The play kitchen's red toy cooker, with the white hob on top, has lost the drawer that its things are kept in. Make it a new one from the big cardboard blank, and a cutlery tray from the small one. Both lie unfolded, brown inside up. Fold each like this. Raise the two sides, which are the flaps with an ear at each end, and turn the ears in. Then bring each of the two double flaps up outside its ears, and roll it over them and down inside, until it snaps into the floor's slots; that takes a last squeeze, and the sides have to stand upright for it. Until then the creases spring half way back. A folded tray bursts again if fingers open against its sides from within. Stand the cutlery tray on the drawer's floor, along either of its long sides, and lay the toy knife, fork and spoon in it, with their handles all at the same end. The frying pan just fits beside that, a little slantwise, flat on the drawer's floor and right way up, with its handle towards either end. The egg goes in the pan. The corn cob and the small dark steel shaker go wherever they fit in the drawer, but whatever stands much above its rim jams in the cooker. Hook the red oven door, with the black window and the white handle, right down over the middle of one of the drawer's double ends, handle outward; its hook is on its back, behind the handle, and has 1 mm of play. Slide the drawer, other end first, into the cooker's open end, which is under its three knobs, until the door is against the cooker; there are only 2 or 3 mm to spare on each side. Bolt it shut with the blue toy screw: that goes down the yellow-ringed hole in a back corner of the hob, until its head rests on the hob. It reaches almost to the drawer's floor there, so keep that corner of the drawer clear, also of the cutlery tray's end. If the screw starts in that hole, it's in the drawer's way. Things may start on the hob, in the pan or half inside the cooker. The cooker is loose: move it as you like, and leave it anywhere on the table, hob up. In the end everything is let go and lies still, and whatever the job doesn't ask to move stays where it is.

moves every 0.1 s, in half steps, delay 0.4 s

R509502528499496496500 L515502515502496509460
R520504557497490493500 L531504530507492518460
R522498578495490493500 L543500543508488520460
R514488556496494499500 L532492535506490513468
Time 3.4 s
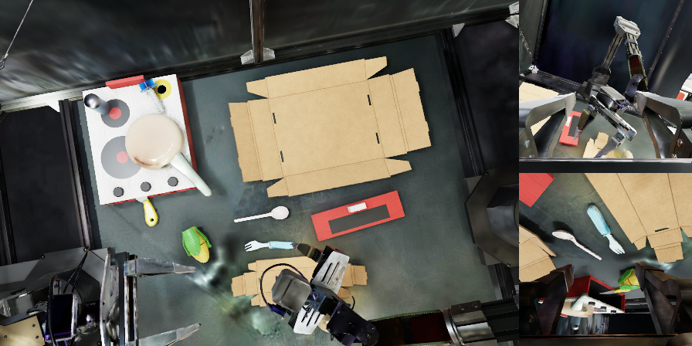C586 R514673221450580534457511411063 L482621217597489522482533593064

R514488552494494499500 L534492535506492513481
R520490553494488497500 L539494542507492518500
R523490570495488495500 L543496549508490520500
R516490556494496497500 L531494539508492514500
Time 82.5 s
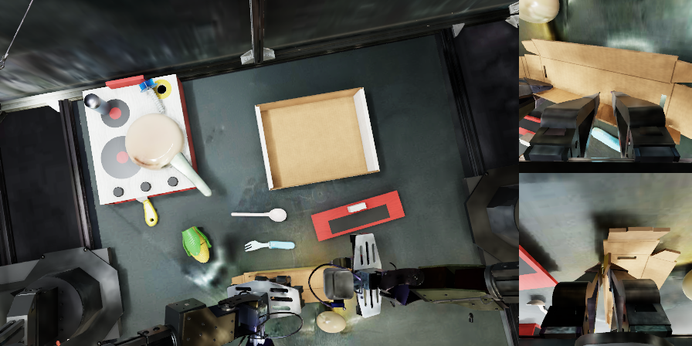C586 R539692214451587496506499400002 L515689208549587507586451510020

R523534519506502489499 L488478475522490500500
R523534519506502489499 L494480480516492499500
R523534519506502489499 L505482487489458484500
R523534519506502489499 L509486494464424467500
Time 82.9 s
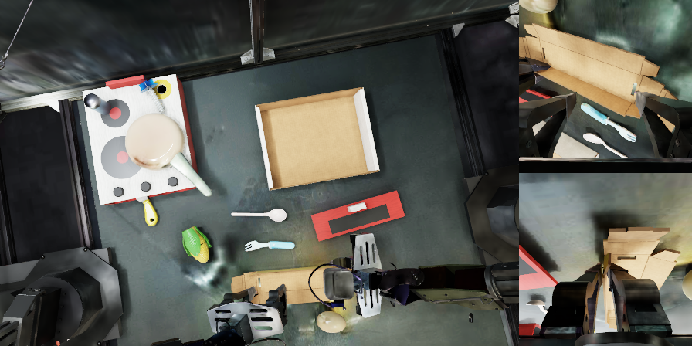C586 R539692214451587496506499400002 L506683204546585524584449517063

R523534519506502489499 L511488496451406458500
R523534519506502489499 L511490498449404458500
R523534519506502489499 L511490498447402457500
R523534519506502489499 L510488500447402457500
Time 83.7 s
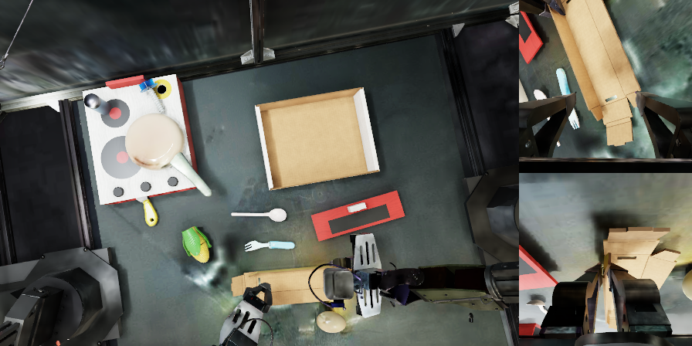C586 R539692214451587496506499400002 L504682201544584533522454586063

R523534519506502489499 L516494481513494498500
R523534519506502489499 L513494486509498498500
R523534519506502489499 L512494492507500497500
R523534519506502489499 L511492494
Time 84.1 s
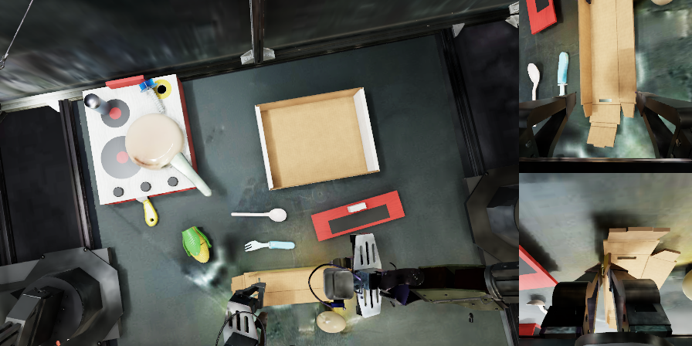C586 R539692214451587496506499400002 L505681200542582540495459591063

R523534519506502489499 L509492494
R523534519506502489499 L511492494
R523534519506502489499 L509494494
R523534519506502489499 L507496495
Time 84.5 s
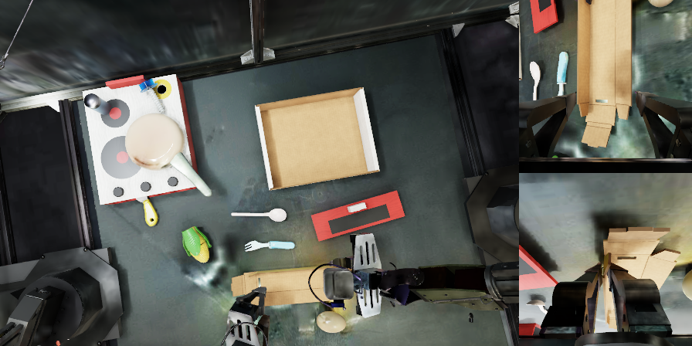C586 R539692214451587496506499400002 L505682199541580544492455589063

R523534519506502489499 L505496497
R523534519506502489499 L502496498
R523534519506502489499
R523534519506502489499
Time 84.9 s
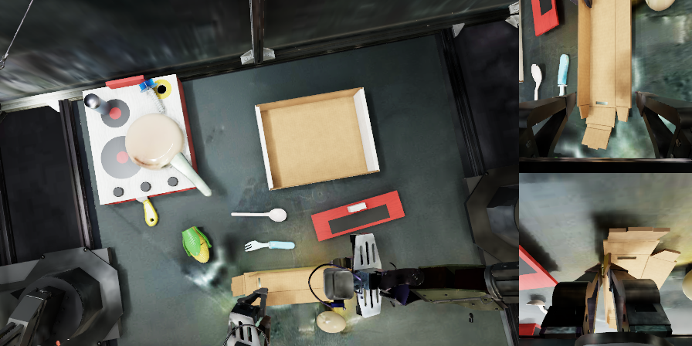C586 R539692214451587496506499400002 L506681198542579545492454589063

R523534519506502489499 L502512500
R523534519506502489499 L504524501
R523534519506502489499 L502530500
R523534519506502489499 L500528502
R523534519506502489499 L498520502
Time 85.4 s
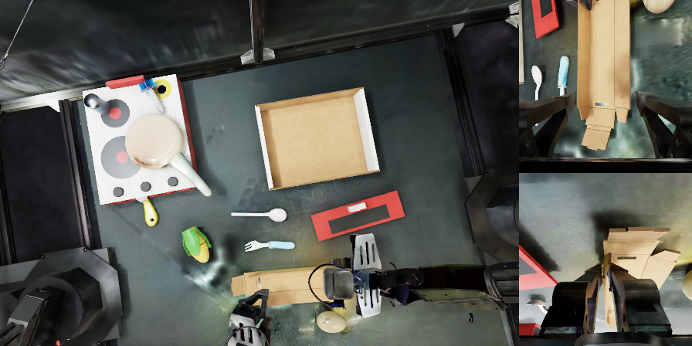C586 R539692214451587496506499400002 L507681198542579545492454588063

R523534519506502489499 L495520505
R523534519506502489499 L495520505
R523534519506502489499 L493522505
R523534519506502489499 L491518506
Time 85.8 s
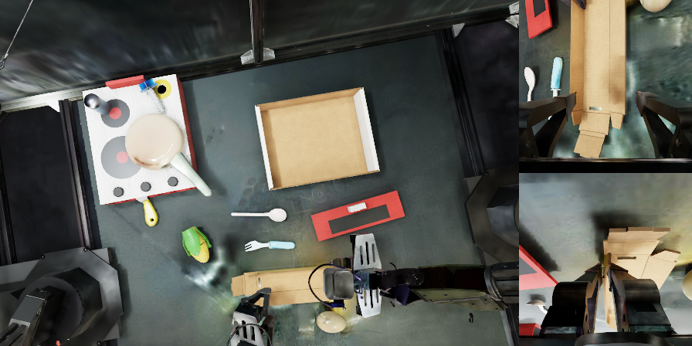C586 R539692214451587496506499400002 L508685197543579545492454588063

R523534519506502489499 L492516509
R523534519506502489499 L490518510
R523534519506502489499 L490514510
R523534519506502489499 L488512510
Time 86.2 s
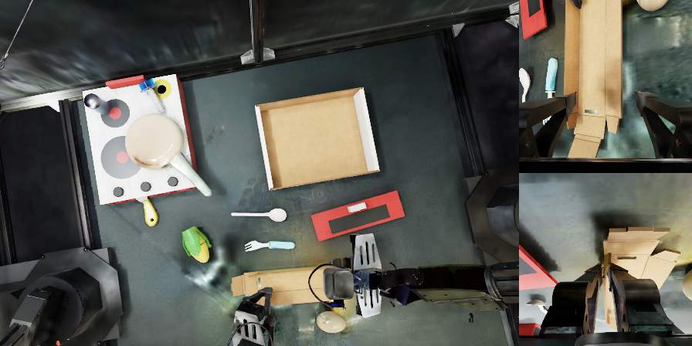C586 R539692214451587496506499400002 L509687197543578544492454589063

R523534519506502489499 L488510512
R523534519506502489499 L488510512
R523534519506502489499 L488510512
R523534519506502489499 L486510511
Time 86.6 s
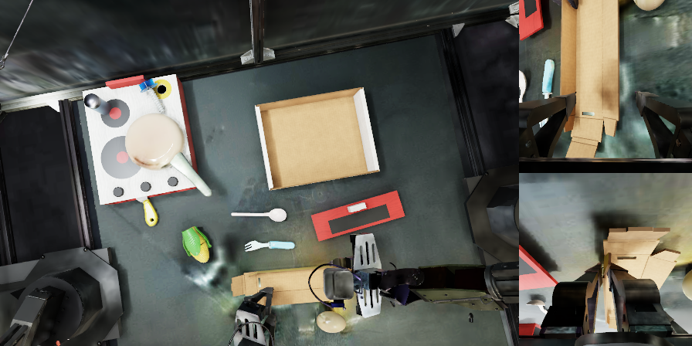C586 R539692214451587496506499400002 L509688197544578544493454589063

R523534519506502489499 L490506508
R523534519506502489499 L493504505
R523534519506502489499
R523534519506502489499
R523534519506502489499 L497500507
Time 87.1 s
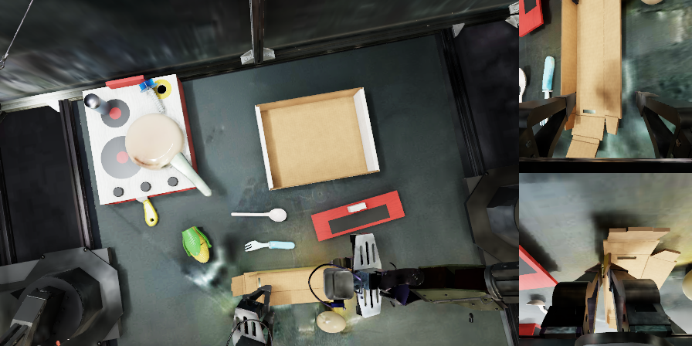C586 R539692214451587496506499400002 L508689198543579545493454588063

R523534519506502489499 L497498514
R523534519506502489499 L496498520
R523534519506502489499 L495498524
R523534519506502489499 L495496524
R523534519506502489499 L496492520
R523534519506502489499 L496486520
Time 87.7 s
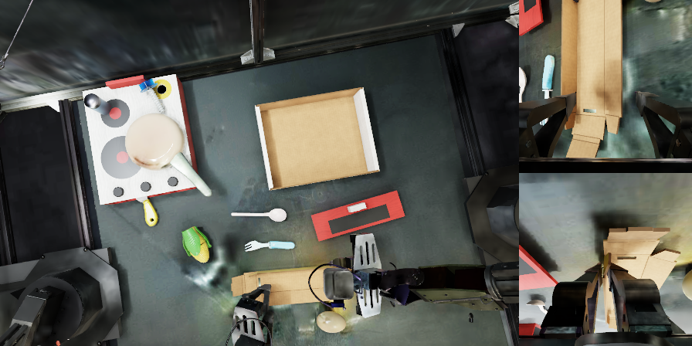C586 R539692214451587496506499400002 L508689198543579544493454589063

R523534519506502489499 L499482518
R523534519506502489499 L499478518
R523534519506502489499 L500476522
R523534519506500489499 L500476522
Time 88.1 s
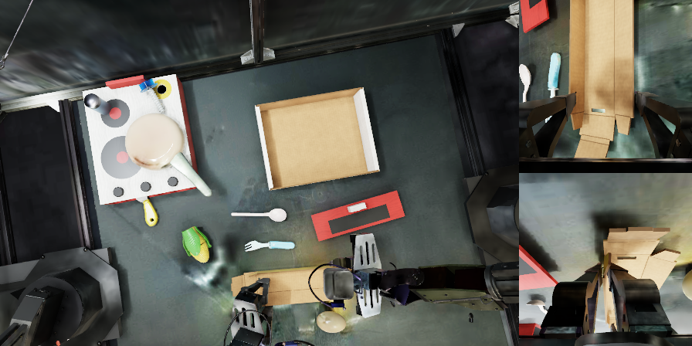C586 R539692214451587496506499400002 L507689202542579545492454589063

R523534517506500489499 L498478522
R521534516506500489499 L498486522491500496500
R523534517506500489499 L498492520483500495500
R523534517506500489499 L500496520477500493500
